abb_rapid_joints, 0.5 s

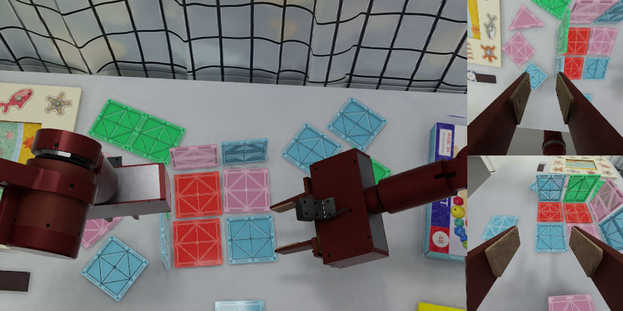R joints 149 -88 -94 -63 56 104 -82, 409 -91 94, -11 76 -64, 99 14 0, 55. L joints -60 101 -152 106 58 53 -104, 398 128 166, 14 2 -99, 15 -99 0, 27. Camera 149 -34 917, 41 2 -91, 6 -100 0
T_ROB_R: MoveAbsJ [149.2,-88.2,-93.6,-62.8,55.7,103.5,-82.1], vmax, fine, tool0;
T_ROB_R: g_MoveTo 55.3;
T_ROB_L: MoveAbsJ [-60.2,100.6,-151.7,105.7,58.2,53.1,-104.5], vmax, fine, tool0;
T_ROB_L: g_MoveTo 27.3;

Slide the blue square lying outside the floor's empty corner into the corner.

Stop;
